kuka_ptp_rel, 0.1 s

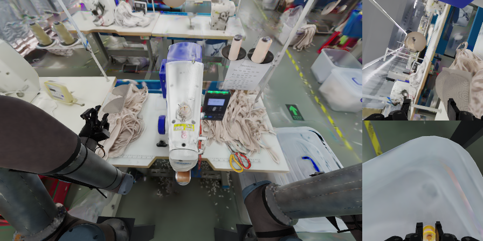R joints 11 -70 143 -162 -90 -54, 199 -629 -79, 0 0 -100, 41 91 0, 19. L joints 79 -64 153 -262 -76 -106, 492 412 223, 99 7 -11, -8 -27 -96, 50. Camera 79 0 745, 58 4 -81, 5 -100 -2

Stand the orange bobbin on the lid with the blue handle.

R: PTP_REL {A1 0.03, A2 0.00, A3 -0.02, A4 -0.05, A5 0.01, A6 0.02}
R: GRIP(0.0)
L: GRIP(49.7)
